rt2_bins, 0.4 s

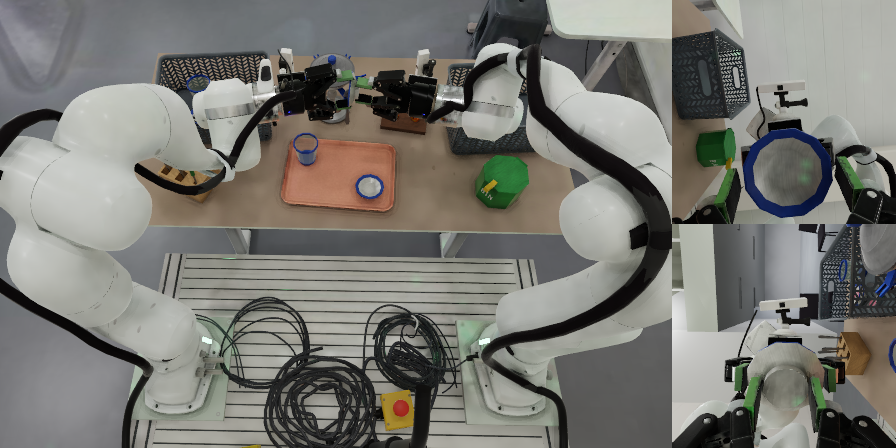R 498 -28 268, 21 98 0, 0 0 -100, 40. L 502 -10 268, 20 -98 0, 0 0 100, 81. Camera -226 25 1047, 45 0 -89, 1 -100 1

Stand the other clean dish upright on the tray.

0 128 128 128 128 128 128 255 128 128 128 128 128 129 135
